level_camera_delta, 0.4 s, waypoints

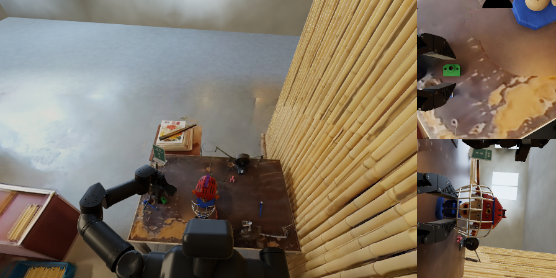R -14 1174 418, 12 -1 99, 99 -6 -12, 45. L -256 1197 545, 1 100 1, -58 1 -82, 50. Camera 1261, 2 75 66, 100 -2 0

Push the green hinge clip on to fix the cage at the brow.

R493517496493503505455 L498500502500500501501
